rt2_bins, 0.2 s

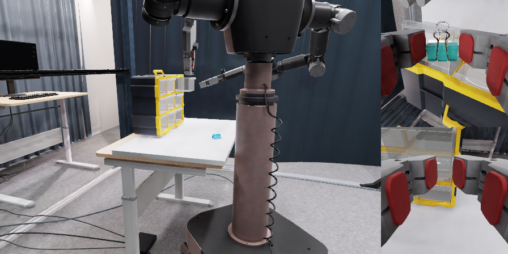R 589 -60 249, 54 77 -34, 82 -57 -1, 26. L 532 45 334, 45 -22 -86, -65 58 -49, 38. Camera -808 679 355, 88 -42 -23, -43 -90 0

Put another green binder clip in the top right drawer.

0 128 128 128 128 128 128 193 137 125 132 127 125 127 164
